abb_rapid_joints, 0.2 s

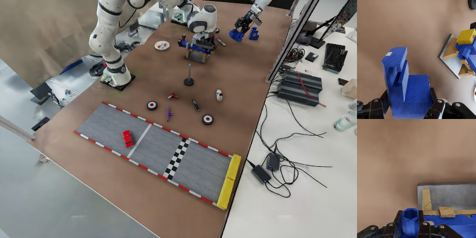R joints 25 32 18 -106 5 146 123, 487 -35 115, -2 27 -96, -100 -6 0, 29. L joints 10 51 -34 -76 -7 103 34, 607 257 148, -42 -44 -80, -60 -53 60, 61. Camera 846 -1128 869, -28 48 -83, 87 49 -2
T_ROB_R: MoveAbsJ [24.9,32.1,18.4,-105.7,4.7,146.2,123.3], vmax, fine, tool0;
T_ROB_R: g_MoveTo 29.0;
T_ROB_L: MoveAbsJ [9.9,50.5,-33.6,-76.3,-6.7,103.1,33.6], vmax, fine, tool0;
T_ROB_L: g_MoveTo 61.1;

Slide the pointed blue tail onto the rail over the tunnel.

T_ROB_R: MoveAbsJ [25.1,32.6,18.4,-105.3,4.6,145.6,123.3], vmax, fine, tool0;
T_ROB_R: g_MoveTo 0.1;
T_ROB_L: MoveAbsJ [9.0,53.0,-31.8,-73.1,-11.0,99.9,20.7], vmax, fine, tool0;
T_ROB_L: g_MoveTo 21.7;
